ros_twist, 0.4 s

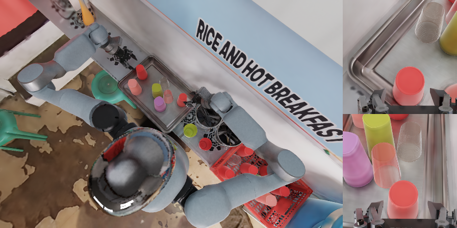R 369 130 134, -6 58 -81, 100 10 0, 67. L 306 515 137, 28 -38 -88, -81 -59 -1, 68. Camera 67 -34 1142, 16 16 -98, 69 -73 -1

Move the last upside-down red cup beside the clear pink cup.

right_twist: {linear: {x: -0.008, y: 0.052, z: -0.072}, angular: {x: 0.00, y: 0.00, z: 0.00}}
right_gripper: {position: 0.068}
left_twist: {linear: {x: 0.023, y: -0.038, z: -0.079}, angular: {x: 0.00, y: 0.01, z: 0.00}}
left_gripper: {position: 0.068}
